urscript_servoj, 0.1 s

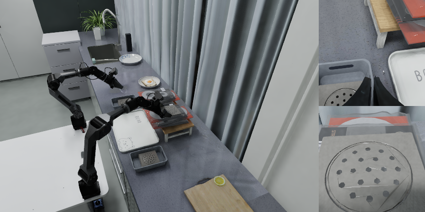R joints 27 110 -102 -33 38 45, 515 -119 188, 83 2 -56, 3 -100 0, 100. L joints 6 65 -58 -27 43 25, 331 258 191, 75 -23 -62, -22 -97 10, 1. Camera 84 -1063 977, 31 75 -59, 92 -38 0
servoj([0.4636, 1.9145, -1.7775, -0.5837, 0.6695, 0.7927]) # right
rq_move(10) # right
servoj([0.1109, 1.1258, -1.0203, -0.4787, 0.7425, 0.4383]) # left
rq_move(253) # left

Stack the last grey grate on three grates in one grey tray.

servoj([0.4620, 1.8999, -1.8086, -0.5519, 0.7085, 0.7518]) # right
rq_move(44) # right
servoj([0.1172, 1.2178, -1.1806, -0.5843, 0.8432, 0.4975]) # left
rq_move(255) # left
